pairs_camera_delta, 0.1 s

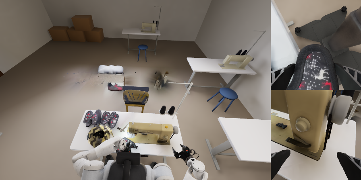R 379 526 1002, -26 -17 95, 95 -23 22, 82. L -76 645 1101, 27 78 56, -52 61 -60, 65. Camera 1256, 2 -69 -73

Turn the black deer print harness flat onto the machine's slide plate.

L: position x=-23 y=+3 z=-4 rotation rx=+0.3 ry=+7.0 rz=+7.4 grip=-11
